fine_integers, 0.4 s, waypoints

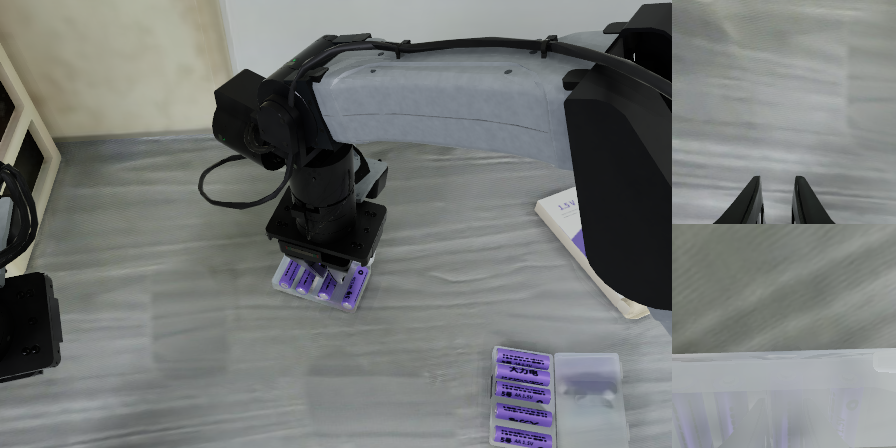R 300 32 20, 3 -3 -100, -41 -91 2, 18. L 179 280 122, 41 6 -91, 17 -99 1, 17. Camera -59 37 551, 62 -2 -79, -6 -100 -2
29951,3238,2048,30439,-6535,528,1783,17874,28012,12175,-30310,-2596,-6587,1677

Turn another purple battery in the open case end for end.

30720,5350,6721,32013,-6809,1335,2342,17877,27985,12181,-30308,-2605,-6589,1800
